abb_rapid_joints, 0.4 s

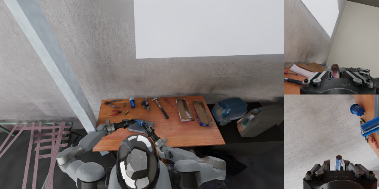R joints -50 39 -41 106 155 7 -38, 462 -42 197, 81 57 11, -17 42 -89, 29. L joints 33 -42 33 -75 -76 -14 58, 485 29 215, 20 -97 13, -94 -15 31, 18. Camera -115 -11 1256, 66 -3 -75, -5 -100 -1
T_ROB_R: MoveAbsJ [-49.6,39.4,-41.4,106.5,155.2,6.9,-38.0], vmax, fine, tool0;
T_ROB_R: g_MoveTo 29.0;
T_ROB_L: MoveAbsJ [33.5,-41.6,33.2,-75.5,-76.5,-13.7,58.1], vmax, fine, tool0;
T_ROB_L: g_MoveTo 17.5;

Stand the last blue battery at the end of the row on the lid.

T_ROB_R: MoveAbsJ [-58.2,33.8,-36.6,111.0,151.8,4.9,-39.7], vmax, fine, tool0;
T_ROB_R: g_MoveTo 30.1;
T_ROB_L: MoveAbsJ [17.7,-37.6,34.2,-80.7,-66.5,5.7,55.2], vmax, fine, tool0;
T_ROB_L: g_MoveTo 0.0;
